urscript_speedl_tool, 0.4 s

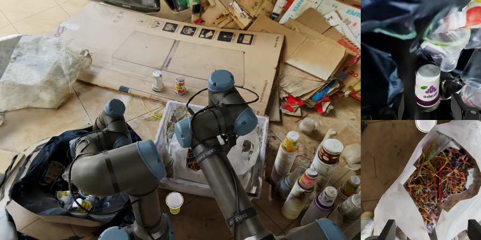R 139 1021 706, 6 100 4, -52 0 85, 88. L -383 1290 875, -43 90 9, -11 4 -99, 62. Camera 1419, 0 79 61, 100 0 0

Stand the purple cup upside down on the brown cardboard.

speedl(in_tool([0.000, 0.000, 0.000, 0.00, 0.00, 0.00]), a=5) # right
rq_move(0) # right
speedl(in_tool([0.003, 0.006, 0.010, -0.01, -0.03, 0.02]), a=5) # left
rq_move(74) # left
